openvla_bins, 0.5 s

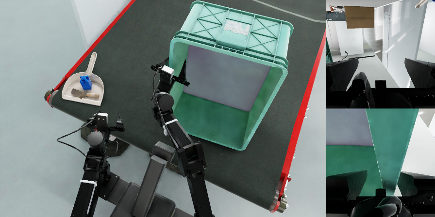R 61 -197 1128, 44 -90 -6, -88 -44 17, 55. L -239 22 1282, 14 -82 55, -99 -12 8, 84. Camera 1329, 0 -53 -85

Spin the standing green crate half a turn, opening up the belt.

131 128 126 130 128 130 165 128 128 128 128 128 128 254
